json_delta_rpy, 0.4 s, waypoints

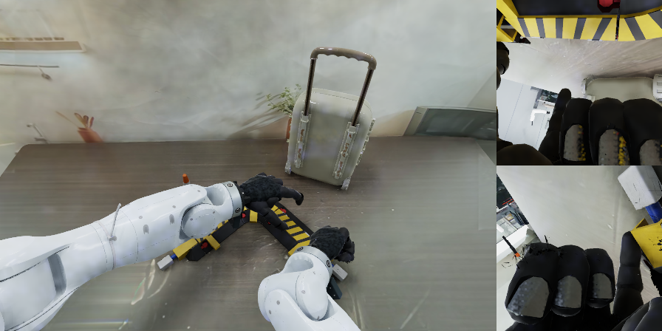R 380 -192 31, 10 -9 -99, -77 63 -14, 24, tips 9 -142 199, 9 -171 189, 3 -134 103, 12 -132 88, 23 -131 82. L 474 -89 81, -36 -55 -75, 85 -52 -3, 65, tips -57 121 191, -49 198 187, -32 128 99, -19 132 92, -5 139 85. Camera 79 -11 700, 67 2 -74, 0 -100 -2

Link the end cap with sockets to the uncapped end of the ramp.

{"right": {"position": {"x": 3.1, "y": 2.1, "z": -3.9}, "rotation": {"roll": 0.1, "pitch": -0.1, "yaw": -0.1}, "grip": 0.00, "thumb": {"thumb_x": -0.4, "thumb_y": -0.3, "thumb_z": 0.0}, "index": {"index_x": -0.5, "index_y": -0.8, "index_z": 0.4}}, "left": {"position": {"x": 0.3, "y": 0.5, "z": -0.2}, "grip": 0.72, "thumb": {"thumb_x": 0.7, "thumb_y": 0.5, "thumb_z": 0.0}, "index": {"index_x": 0.6, "index_y": -0.7, "index_z": 0.0}, "little": {"little_x": 0.0, "little_y": 0.0, "little_z": 0.1}}}
